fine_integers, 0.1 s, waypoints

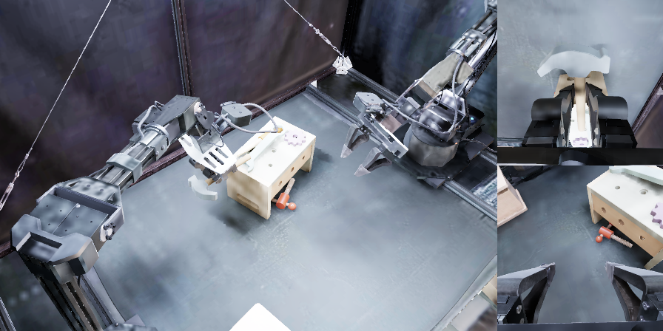R 29 -163 160, 17 72 -68, 90 -39 -19, 63. L 175 110 181, -1 -24 -97, 100 4 -2, 10. Camera -357 451 906, 52 -43 -74, -63 -77 0
2937,-16321,15977,-20972,-12504,-7475,6280,17460,10990,18112,20564,21385,-2687,1036

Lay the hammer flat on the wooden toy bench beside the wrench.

3032,-16325,15974,-20943,-12516,-7473,6280,16623,5228,19917,19391,21834,-2776,0
